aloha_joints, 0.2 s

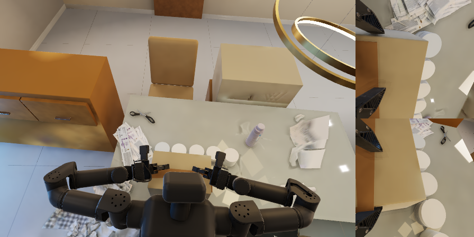R joints -70 -80 95 -155 -129 -4 -57, 310 -118 197, 44 33 -83, -4 -92 -39, 108. L joints -75 82 -99 -155 130 -1 56, 309 124 199, 45 -34 -83, 4 -92 39, 108. Camera -138 15 1385, 56 3 -83, 9 -100 3
[-1.312, 1.431, -1.729, -2.702, 2.266, -0.009, 0.970, 1.00, -1.228, -1.396, 1.658, -2.709, -2.249, -0.070, -0.998, 1.00]

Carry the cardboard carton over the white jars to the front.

[-1.341, 1.508, -1.706, -2.702, 2.320, 0.074, 0.927, 1.00, -1.254, -1.473, 1.637, -2.719, -2.298, -0.001, -0.952, 1.00]
